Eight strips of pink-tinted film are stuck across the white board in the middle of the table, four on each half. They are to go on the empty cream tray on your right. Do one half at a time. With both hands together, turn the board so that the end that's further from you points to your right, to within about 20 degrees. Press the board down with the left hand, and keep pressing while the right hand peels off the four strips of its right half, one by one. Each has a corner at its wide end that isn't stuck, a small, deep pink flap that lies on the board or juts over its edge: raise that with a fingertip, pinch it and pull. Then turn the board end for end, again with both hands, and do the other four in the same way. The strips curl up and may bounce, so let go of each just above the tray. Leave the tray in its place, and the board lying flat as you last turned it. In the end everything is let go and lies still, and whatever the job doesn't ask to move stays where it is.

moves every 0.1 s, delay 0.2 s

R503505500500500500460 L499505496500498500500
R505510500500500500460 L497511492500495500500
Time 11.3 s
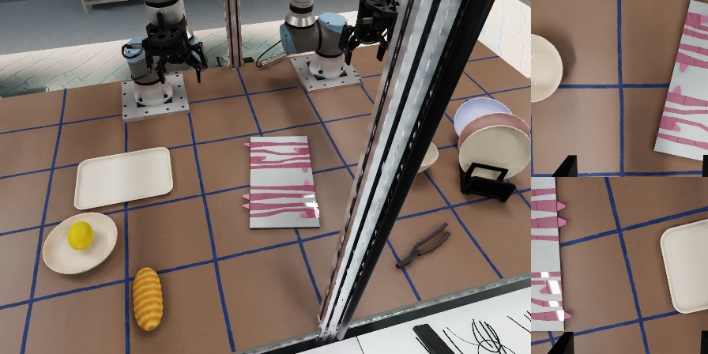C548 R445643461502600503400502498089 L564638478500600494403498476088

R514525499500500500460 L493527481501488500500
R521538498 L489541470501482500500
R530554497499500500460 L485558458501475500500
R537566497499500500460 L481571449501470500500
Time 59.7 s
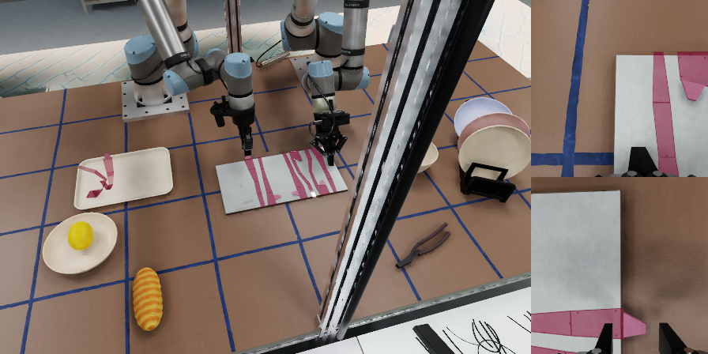C548 R483723481504599486476515596036 L554726468514581444403500475000

R501510495 L500502501
R501506494 L500502501
R501503494 L501502501
R501501493 L501502501
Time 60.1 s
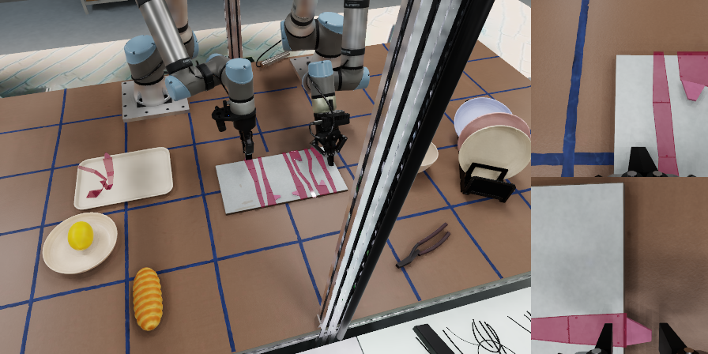C548 R484727480504599486476515596036 L554726468514581444403500475000

R501499493 L501502501
R501497494 L500502501
R501495495 L500502501
R501493495 L500502501
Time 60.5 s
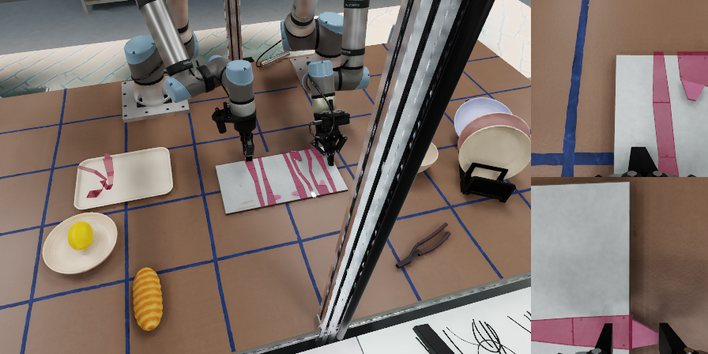C548 R484727478504599486476515596036 L554726468514581444403500475000

R501492494 L500502501
R502491493 L500502501
R502492492 L500502501
R502492492 L500502501
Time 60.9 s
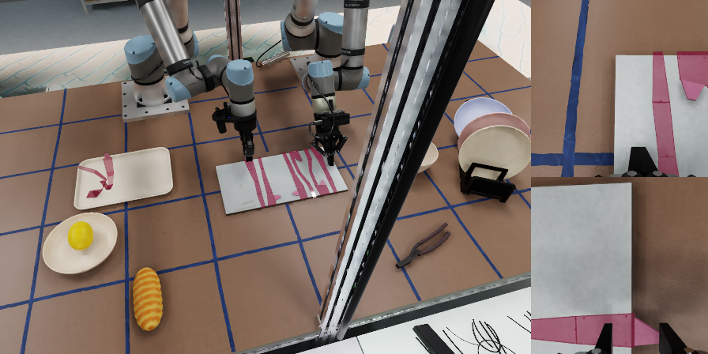C548 R484726478504599486476514596036 L554726468514581444403500475000

R502494492 L500502501
R501495492 L500502501
R500498497 L500502501
R499500502 L500502501
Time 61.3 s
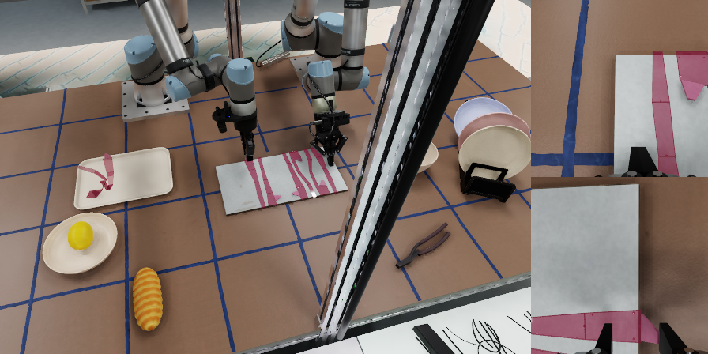C548 R485725476504599486476515596036 L554726468514581444403500475000

R498503507 L500502501
R497505510 L500502501
R498504509 L500502501
R499503506 L500502501
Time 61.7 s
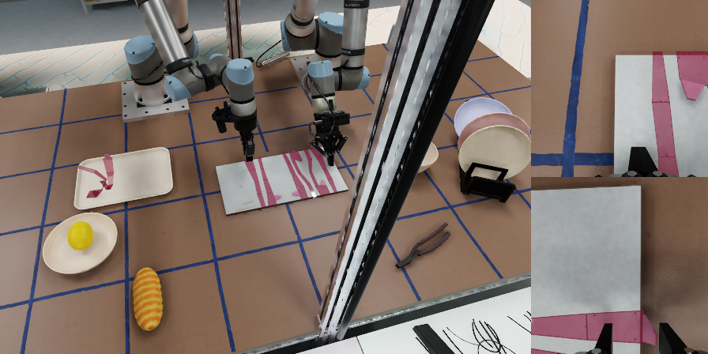C548 R484725476504599486476514596036 L554726468514581444403500475000

R500501504 L500502501
L500502501
L500502501
L500502501
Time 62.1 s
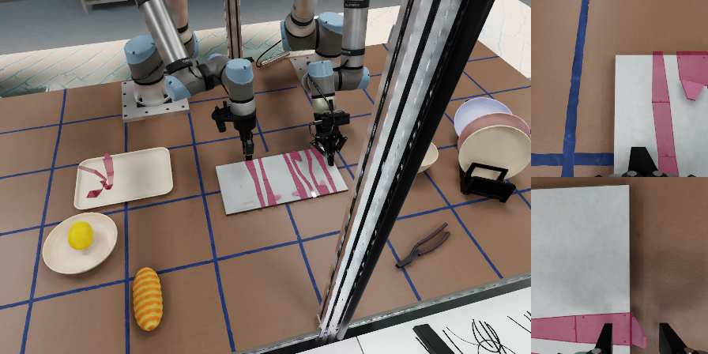C548 R484726478504599486476514596036 L554726468514581444403500475000

L500502501
L500502501
R500500499500500500464 L500502501
R500500500501500500464 L500502501
R500500500501500500464 L500502501
L500502501
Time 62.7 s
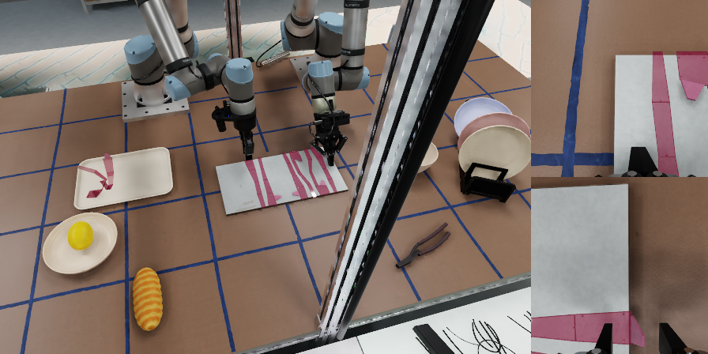C548 R484725478504599486476515596036 L554726468514581444403500475000

R500499499500500501479 L500502501
R499499499500500501495 L500502501
R499497499 L500502502
R499495499 L500502502
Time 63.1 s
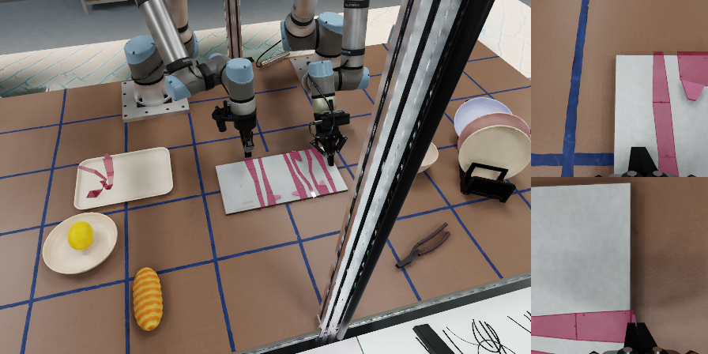C548 R484725478504599487476514596002 L554726468514581444403500475000

R500490498 L501502502
R501486497 L501502502
R502474494 L501502502
R503463490 L500502501
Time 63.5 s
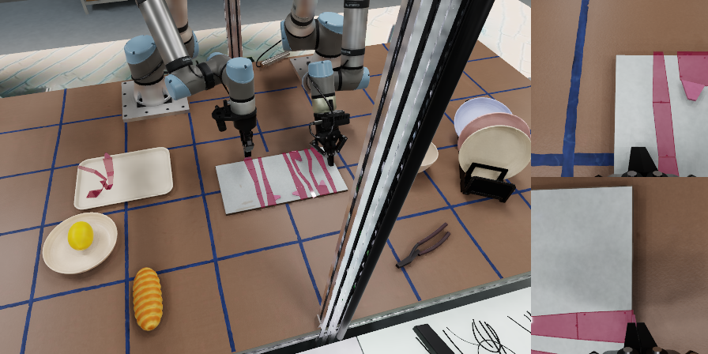C548 R484724478503599487476514596002 L554726468514581444403500475000

R504449485 L500502501
R504438481 L500502501
R505431479 L500502501
R505426478 L501502501
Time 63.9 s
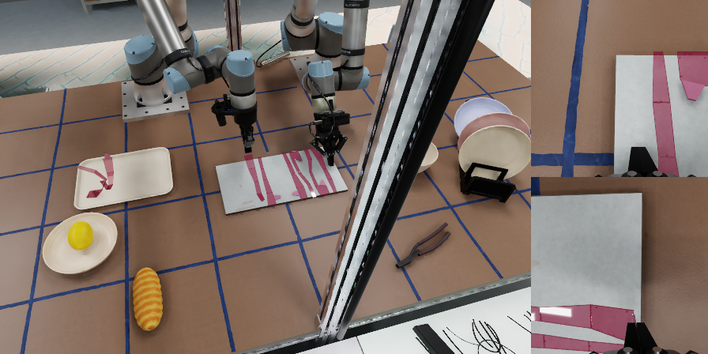C548 R485715475503599487476514596002 L554726468514581444403500475000

R505429479 L501502501
R505432480 L501502502
R504445485 L500502502
R503457488 L500502502
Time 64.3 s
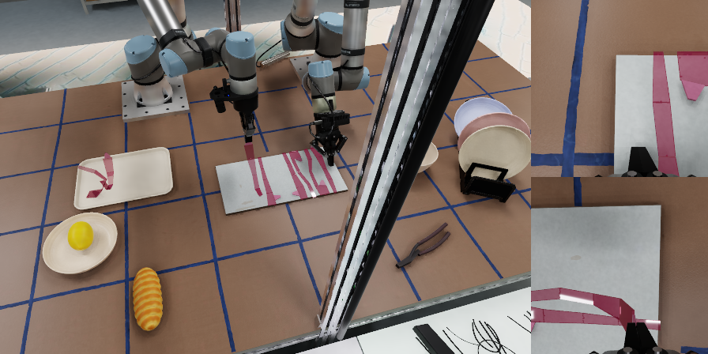C548 R486700470503599487476514596002 L554726468514581444403500475000

R502472493 L500502501
R502484495 L500502501
R501491498 L500502501
R501496499 L501502501
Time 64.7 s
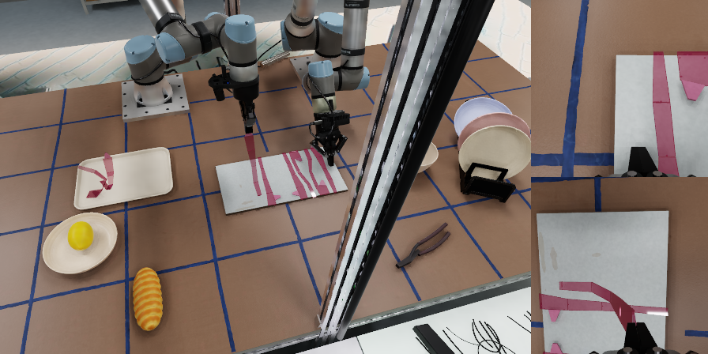C548 R487688467503599487476514596002 L554726468514581444403500475000

R501498499 L501502502
L501502502
L500502502
L500502501
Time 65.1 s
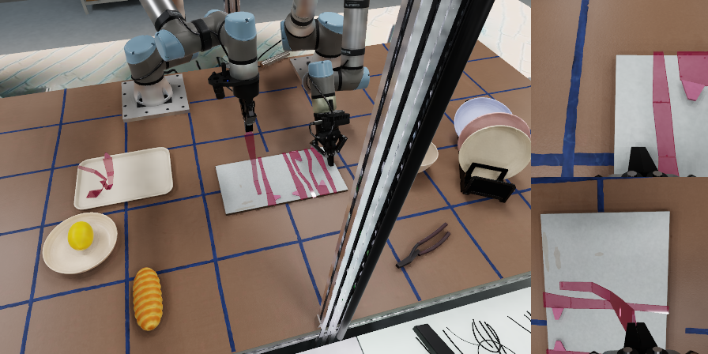C548 R487687467503599486476514596002 L554726468514581444403500475000

L500502501
L500502501
R493499500 L501502501
R485497500 L501502501
R464492500 L501502502
R444488500 L500502502
R421484500 L500502502
R403481500 L500502501
R391481500 L500502501
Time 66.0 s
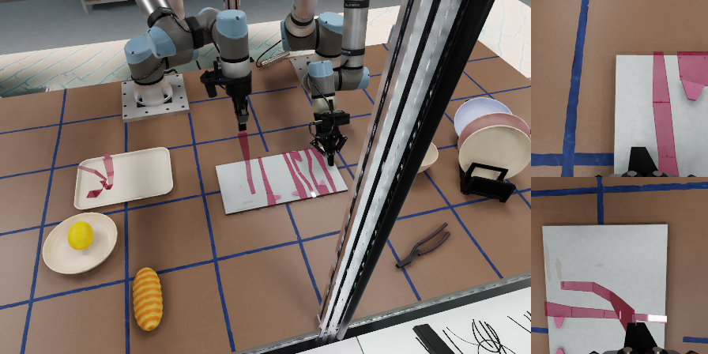C548 R478684466503599486476514596002 L554726468514581444403500475000

R384482500 L500502501
R381485501 L501502501
R379487501 L501502501
R378490501 L501502502
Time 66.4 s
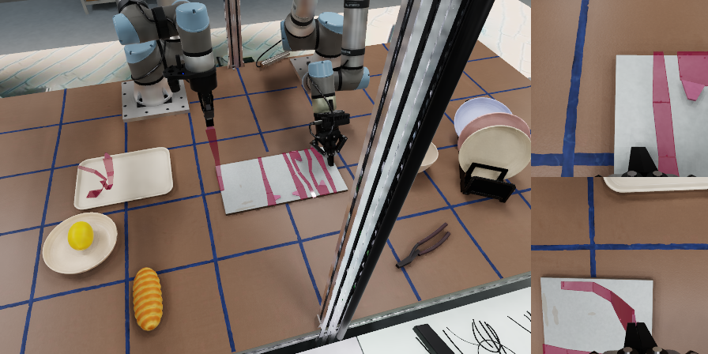C548 R451679466503599486476514596002 L554726468514581444403500475000

R378492502 L500502502
R378493502 L500502502
R378493502 L500502502
R377496502 L500502501
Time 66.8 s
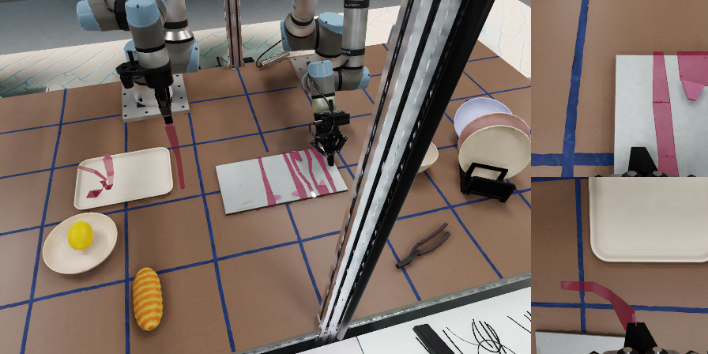C548 R425677465503599486476514596002 L554726468514581444403500475000

R377499502 L500502501
R389522503 L501502501
R401544505 L501502501
R429572509 L501502501
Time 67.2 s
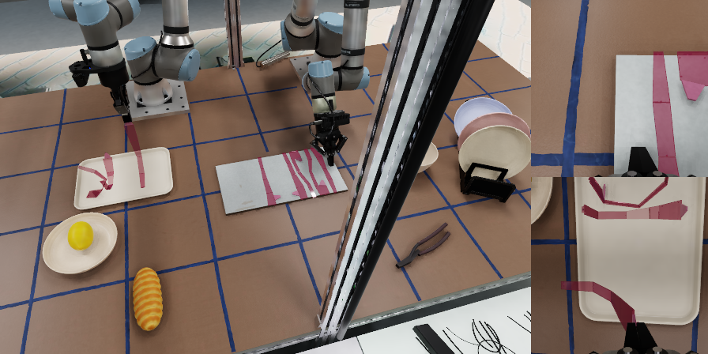C548 R396676465503599486476514596002 L554726468514581444403500475000

R453593513 L500502502
R472599520 L500502502
R483599526 L500502502
R490580525 L500502501
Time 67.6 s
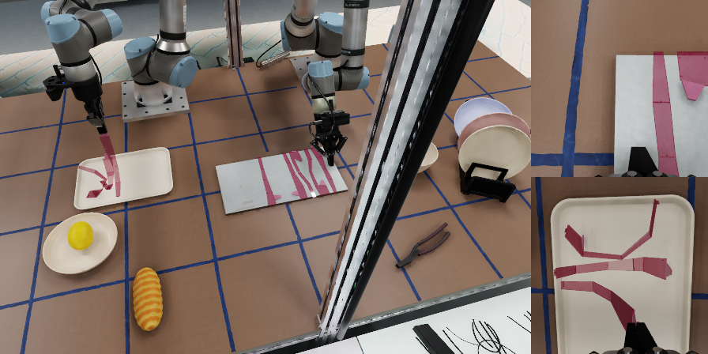C548 R376693467503599486476514596002 L554726468514581444403500475000

R494563523 L500502501
R497540517 L501502501
R499524511 L501502501
R500513506 L501502501
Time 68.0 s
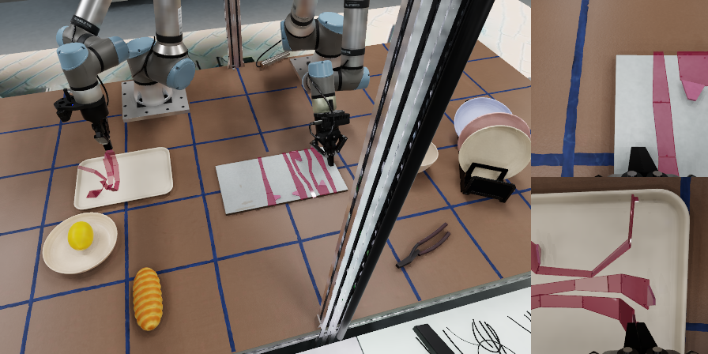C548 R373712472503599486476514596002 L554726468514581444403500475000

R500507504 L500502502
R501504502 L500502502
R501502502 L500502502
R501502501 L500502501
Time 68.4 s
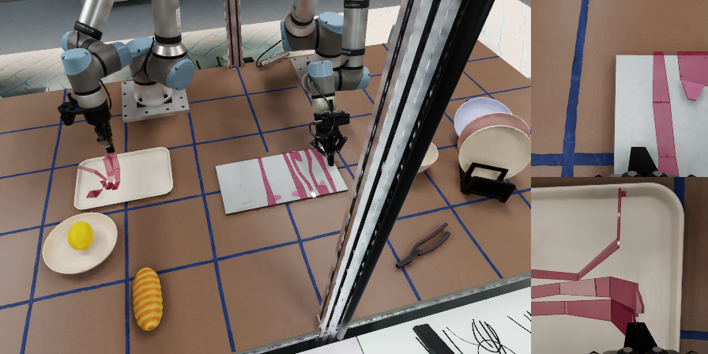C548 R373715474503599486476514596002 L554726468514581444403500475000

L500502501
L501502501
L501502501
L501502501
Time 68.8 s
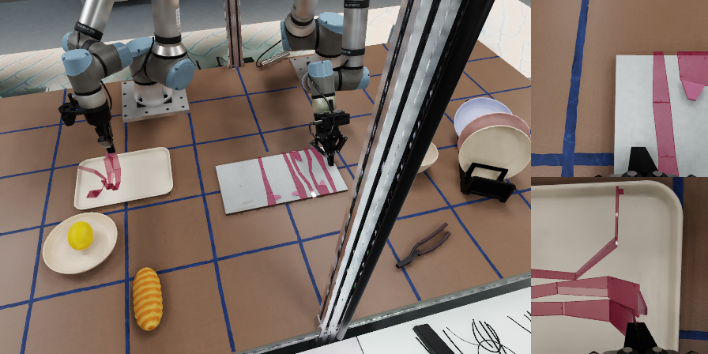C548 R373715474503599486476514596002 L554726468514581444403500475000

L500502502
L500502502
L500502502
L500502501
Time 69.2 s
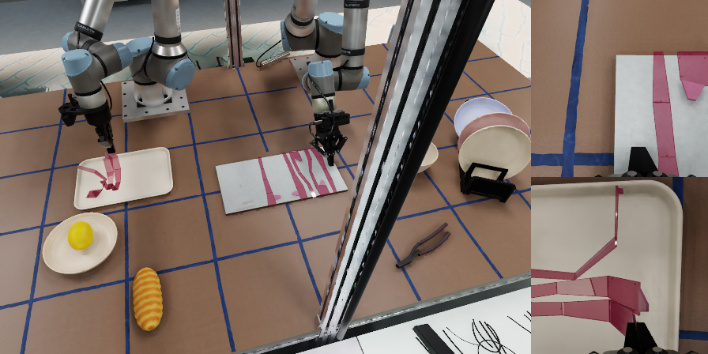C548 R373715474503599486476514596002 L554726468514581444403500475000

R500499500500499500534 L500502501
R500498500500499500534 L501502501
R500496500500499500534 L501502501
R499494500500500500534 L501502501
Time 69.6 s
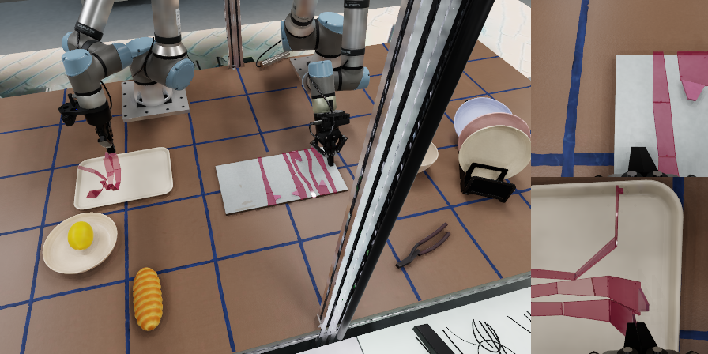C548 R373715474503599486476514596002 L554726468514581444403500475000

R499487500500500500520 L500502502
R499481500 L500502502
R506462498 L500502502
R513445496 L500502501
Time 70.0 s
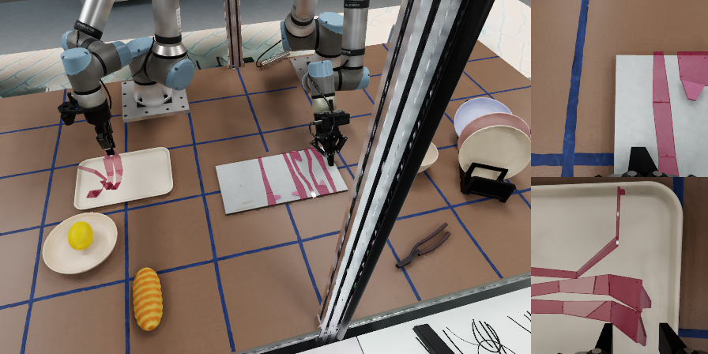C548 R373714474503599487475514596036 L554726468514581444403500475000

R540445489 L500502501
R566449483500501500500 L501502501
R590465477500507500500 L501502501
R606480472500513500500 L501502502
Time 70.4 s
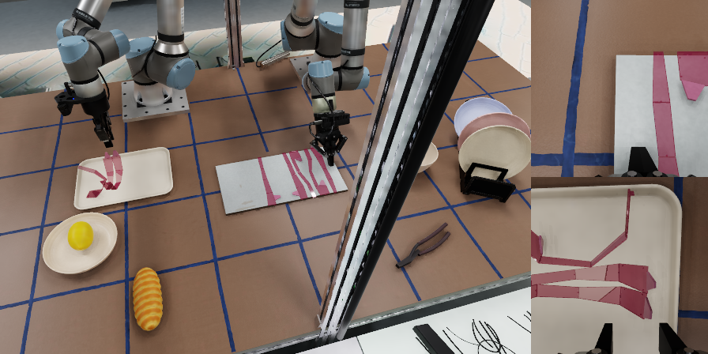C548 R377703472503599486475514596036 L554726468514581444403500475000

R614492470500523500500 L500502502
R619499469500531500500 L500502502
R621503468499538500500 L500502501
R622505468499543500500 L500502501
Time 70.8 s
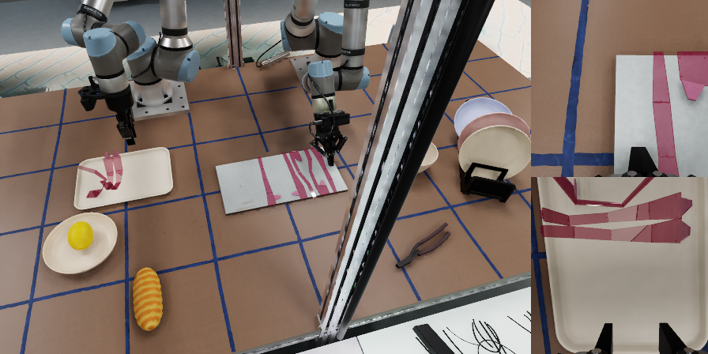C548 R400697466502599487485514598036 L554726468514581444403500475000

R623506468499545500500 L500502501
R623506468499546500500 L501502501
R624506468500547500500 L501502501
R624507469500547500500 L501502502
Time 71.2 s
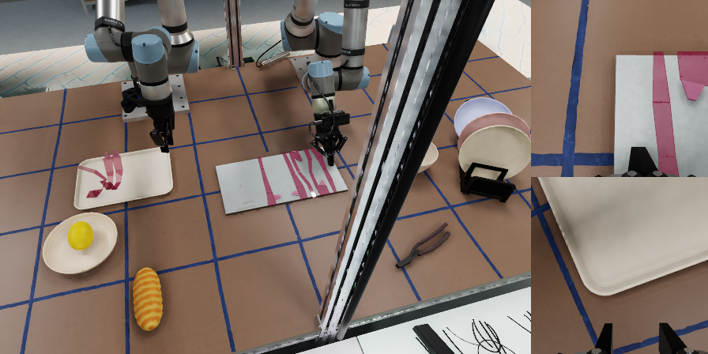C548 R429697457497599486518514597036 L554726468514581444403500475000

R624507469500547500500 L500502502
R623507469500547500500 L500502502
R623508469500547500500 L500502502
R623508469500547500500 L500502501
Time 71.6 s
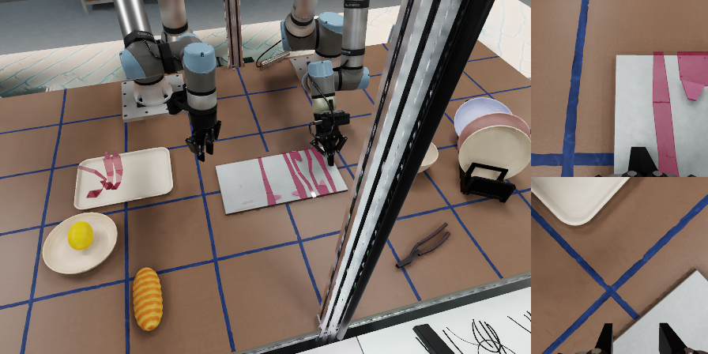C548 R462698448492599489558514580036 L554726468514581444403500475000

R619518470500546500500 L500502501
R616529471500546500500 L501502501
R591549478500540501500 L501502501
R568566484500535501500 L501502501
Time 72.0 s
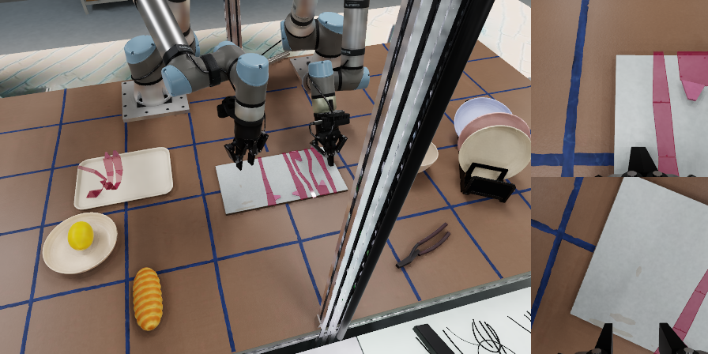C548 R491701440489599493584513552036 L554726468514581444403500475000

R542564491500524501500 L500502502
R524558495500516500500 L500502502
R512540497500509500500 L500502502
R506526499500505500500 L500502501
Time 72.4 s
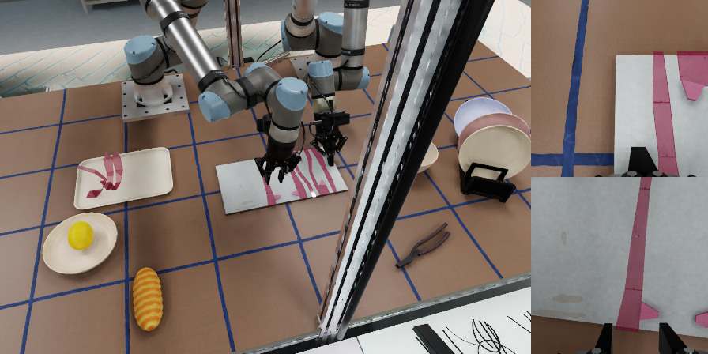C548 R505713437486599496594514530036 L554726468514581444403500475000

R503514500 L500502501
R501508500 L501502501
R501504500 L501502501
R500503500 L501502501
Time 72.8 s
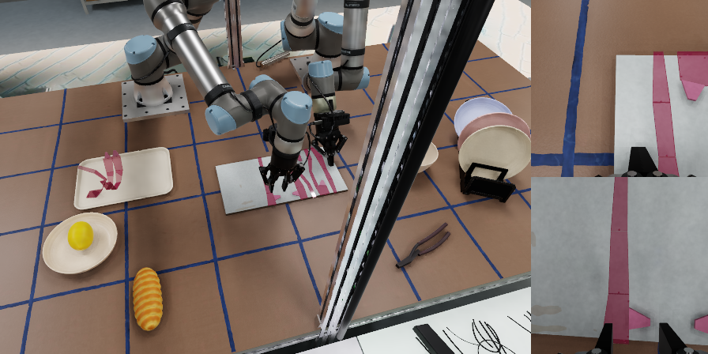C548 R507720436486599497596514524036 L554726468514581444403500475000

R500502500 L500502502
L500502502
L500502502
L500502501
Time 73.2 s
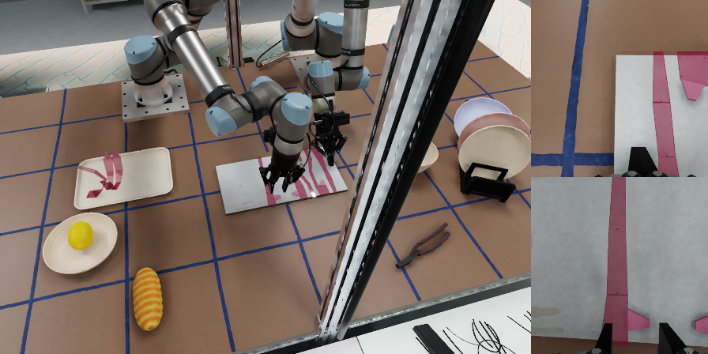C548 R508721436486599497596514524036 L554726468514581444403500475000

L500502501
R500506500 L501502501
R500512500 L501502501
R500517500 L501502502
R499520500 L500502502
R497517499 L500502502
R496514499 L500502501
R495509498 L500502501
